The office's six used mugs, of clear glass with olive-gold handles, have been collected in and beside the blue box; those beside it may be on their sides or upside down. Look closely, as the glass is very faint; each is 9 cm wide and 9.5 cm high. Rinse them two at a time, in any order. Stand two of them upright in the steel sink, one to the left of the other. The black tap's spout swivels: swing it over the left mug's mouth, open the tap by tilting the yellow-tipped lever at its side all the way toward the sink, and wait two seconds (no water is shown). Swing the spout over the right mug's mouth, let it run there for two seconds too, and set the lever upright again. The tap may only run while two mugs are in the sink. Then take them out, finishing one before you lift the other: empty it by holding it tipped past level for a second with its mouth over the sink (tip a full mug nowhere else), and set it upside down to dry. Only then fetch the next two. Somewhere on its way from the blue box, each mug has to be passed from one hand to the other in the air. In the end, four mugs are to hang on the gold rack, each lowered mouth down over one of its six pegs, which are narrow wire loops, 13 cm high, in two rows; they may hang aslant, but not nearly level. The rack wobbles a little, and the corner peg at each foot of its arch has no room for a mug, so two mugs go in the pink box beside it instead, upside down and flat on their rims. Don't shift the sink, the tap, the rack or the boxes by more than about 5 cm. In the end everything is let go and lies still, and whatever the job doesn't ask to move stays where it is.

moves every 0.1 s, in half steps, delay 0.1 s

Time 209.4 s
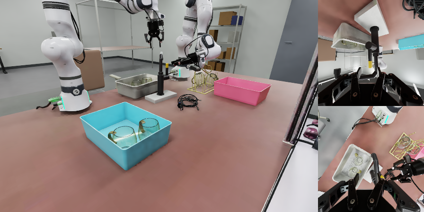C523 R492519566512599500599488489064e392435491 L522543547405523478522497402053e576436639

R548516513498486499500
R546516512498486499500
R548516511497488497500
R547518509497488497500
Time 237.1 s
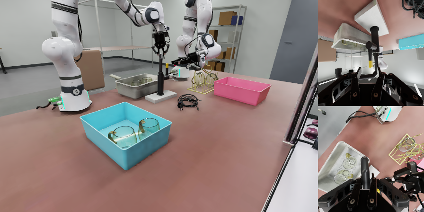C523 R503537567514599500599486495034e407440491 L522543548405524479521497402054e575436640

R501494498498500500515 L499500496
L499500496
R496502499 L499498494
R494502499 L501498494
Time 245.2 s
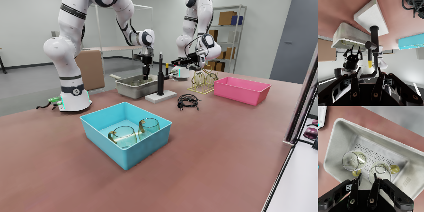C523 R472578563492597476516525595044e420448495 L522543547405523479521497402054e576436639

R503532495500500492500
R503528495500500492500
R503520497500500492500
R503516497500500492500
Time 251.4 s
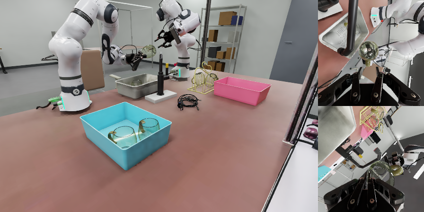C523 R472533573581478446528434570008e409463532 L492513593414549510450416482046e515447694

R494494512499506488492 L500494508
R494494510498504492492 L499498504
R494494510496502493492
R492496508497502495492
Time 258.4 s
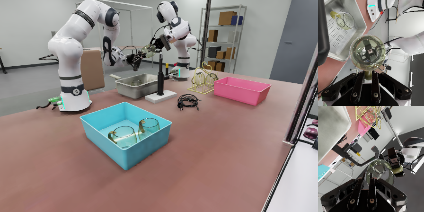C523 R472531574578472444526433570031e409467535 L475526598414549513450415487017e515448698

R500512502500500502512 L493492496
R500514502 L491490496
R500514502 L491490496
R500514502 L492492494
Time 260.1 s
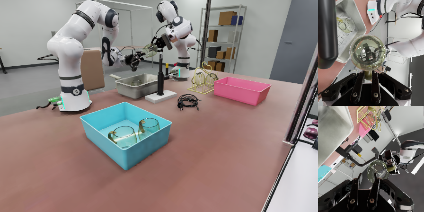C523 R467534578580476445527433569044e407468537 L478524593413548511451414487017e514448695

R459538491535514535500 L557474542476534483490
R477532479538514538500 L546478565471540480490
R490522467538514540500 L554488572468540477490
R498514457538514540500 L567498575465540473490
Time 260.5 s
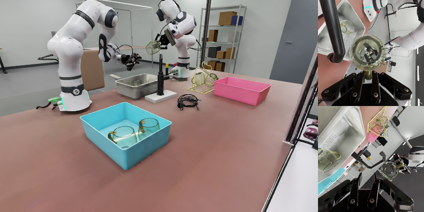C523 R460543578578502437545429554044e407465534 L487519597418554519446416507017e515447693

R497510453538512538500 L583506567465536473490
R493510450538510538500 L592510559467532475490
R488510447537508536500 L598514549472528478490
R485510446537508535500 L601516544475526481490e505514530
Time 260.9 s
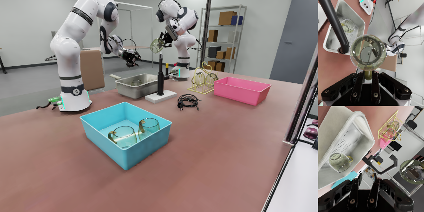C523 R460548575570528435562431537044e409458526 L497519603426564523442423526017e514449697

R485510446535508535500 L604520539477524483490e505508521
R485510446535508535500 L607520537478522485490
R485508446533506535500 L608524532480520486490
R487508445531506536500 L609526526480518486490
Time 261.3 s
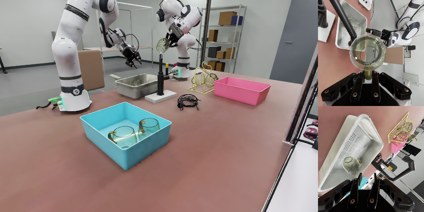C523 R458553571558555439577439518044e408449514 L511521607433571524441430541017e515448698

R487506444531504536500e435434408 L610530524480518486490
R487506444531504534500 L610532522480520486490
R487508444531504534500 L608532522482520486490
R489510443531504534500 L607534520483520488490
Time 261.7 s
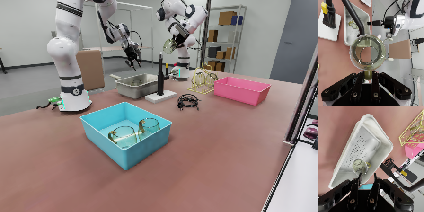C523 R456557566538579451590457500044e402441501 L527524610440577523442439553017e516448696

R489510443530504532500 L607534520485522487490
R489508443530504530500 L607536520485522487490
R491510443529504528500 L605538519485522489490
R491512443529502528500 L605538519485522489490
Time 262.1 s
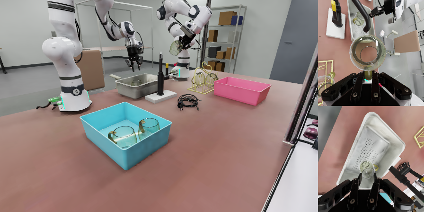C523 R454561562516593467597478487044e393436495 L542528611447582521443447564017e516446694

R493514442529504528500 L605540521485522489490
R495516444529504528500 L605540521485524489490
R496518446529504528500 L603540521485524489490
R494520448532504530500 L603540521485524489490
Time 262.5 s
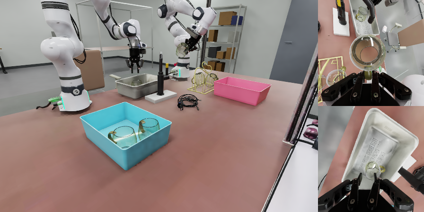C523 R453564557499598482598497481044e386434494 L554533612452586518447455572017e518444691

R491520453532504530500 L603542521487524489490
R492520455531504528500 L603542521487524489490
R491516461523502521500 L603542521487524489490
R491512469518500516500 L602544522487524489490
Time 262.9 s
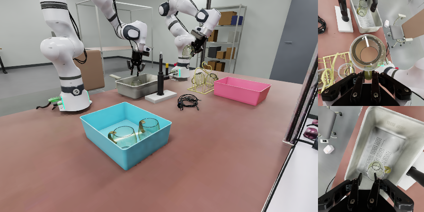C523 R452567552482598499596518477044e386434492 L568538613458589515452464580017e521441688

R490508482510498508500 L602544522487526487490
R489504488505496505500 L600544522487526487490
R488502493503494503500 L600544522487526487490
R488502494503494503500 L600544522487526489490
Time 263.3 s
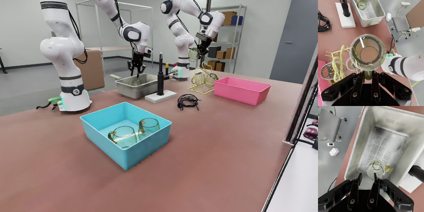C523 R452568549478597505594523476044e387434491 L584544615465593510458475587017e526438683

R488502494503494503500 L600546522487526489490
R488502493502494501500 L598546522487526489490
R490502492 L595546521489526488490
R494500491 L585542521491526488490
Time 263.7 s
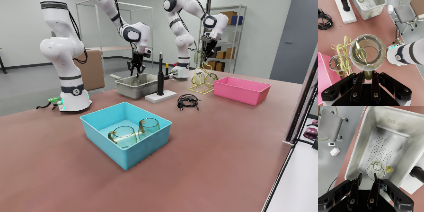C523 R451568549476597506595524478044e387434491 L598549616470595504465485593017e531435679

R496498493 L568534519493522489490
R499496496 L557528517496520491490
R499494496 L551524515496518493490
R500494498 L546520514498518492490
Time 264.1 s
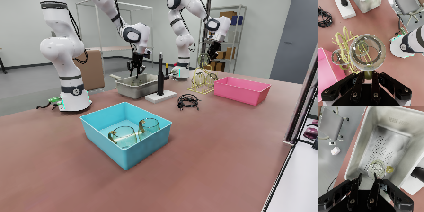C523 R451569549476597506595525479044e387434491 L606553617473596502470490595017e536433676

R499494496 L542516513498516492490
R499496496 L538514512500516492490
L533510511501514494490
L531508511501514494490
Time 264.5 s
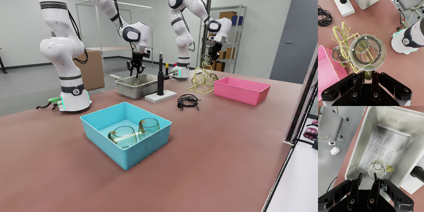C523 R451568549477597505595524479044e386434491 L610555617475597500473493596017e539432675

L531508511501514494490
L531510511501514494490
L527508510501514494490
L523506509503514495490
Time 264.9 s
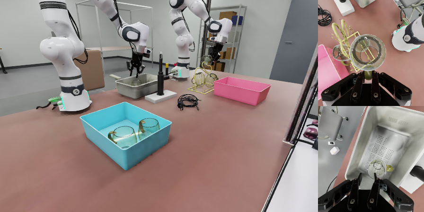C523 R451568548477597505595524479044e385434491 L613556618475597498474495597017e541431674

L519504510503512495490
L516504509503512495490
L514502509503510495490
L514502509503510495490
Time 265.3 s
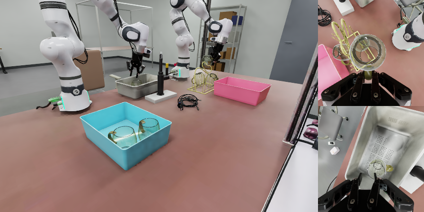C523 R451568548477597505595524479044e385434491 L614557618476597499476495597017e542431674

L510502508503508495490
L507502503501506498490
hold
hold
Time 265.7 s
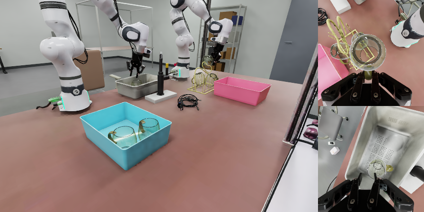C523 R451568548477597505595524479044e385434491 L616557619478597501479495598017e542431674

hold
hold
L497500497
hold
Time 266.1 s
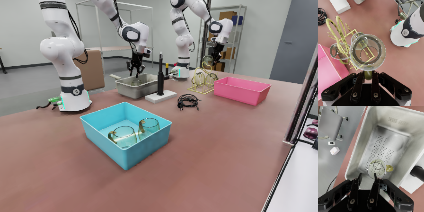C523 R451568548477597505595524479044e385434491 L616557619478597501480495598017e543431673

hold
hold
hold
hold
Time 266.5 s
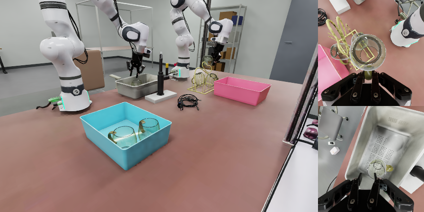C523 R451568548477597505595524479044e385434491 L616557619477597501480495598017e543431673

L500508500499496502490
L500518498496492507490
L500542498493488512490
L497566497490486519490
L496586499491488516490
L495600503493492512490
